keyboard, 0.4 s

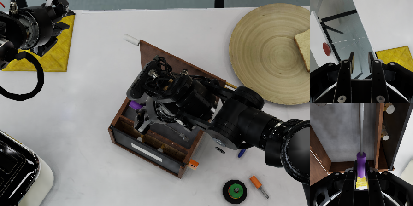R -27 1024 344, -37 90 24, -54 0 -84, 16. L -190 873 496, 30 76 57, -37 65 -67, 29. Camera 1175, 0 94 33, 100 0 0

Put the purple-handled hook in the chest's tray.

R> d1 f16 s1 x16 L> x1
